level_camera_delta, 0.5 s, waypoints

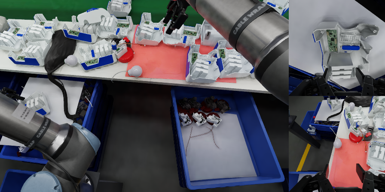R 47 511 552, -48 86 -17, -10 14 99, 68. L -710 812 383, 48 88 7, -40 15 91, 67. Camera 755, -7 89 44, 100 8 0

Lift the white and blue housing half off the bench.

R500500500500500500501 L570366548500505500501
